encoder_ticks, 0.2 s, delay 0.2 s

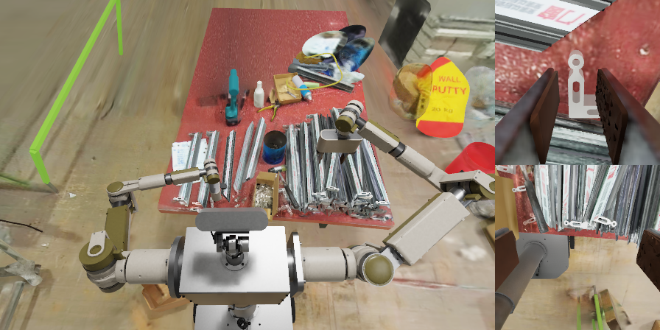R joints 25 38 -104 -70 -105 -125, 433 -375 373, 1 0 -100, -2 -100 0, 84. L joints 19 73 -91 -72 85 5, 442 124 45, 0 0 -100, -99 -17 0, 26. Camera -173 -36 1279, 54 0 -84, -1 -100 -1
2331,2481,863,1246,859,631,84,2264,2882,1012,1230,3015,2105,26

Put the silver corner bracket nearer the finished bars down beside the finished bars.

2331,2481,863,1246,859,631,84,2157,2853,959,1130,3044,2089,57
